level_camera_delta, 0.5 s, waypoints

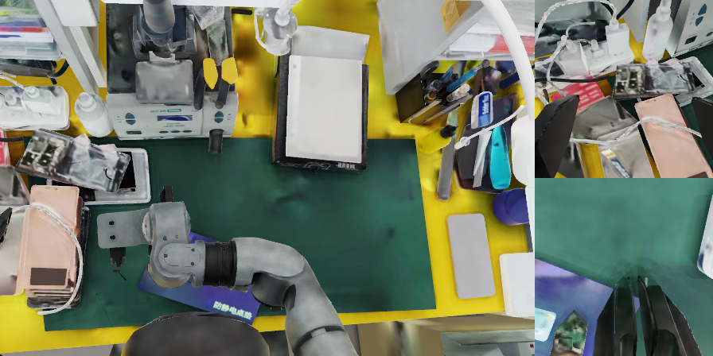R -57 833 70, -17 98 5, -8 -6 99, 4. L -270 662 84, 28 56 78, 94 1 -34, 82. Camera 846, 15 97 18, 99 -15 0

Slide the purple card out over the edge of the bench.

R521504494499502499501 L500500500
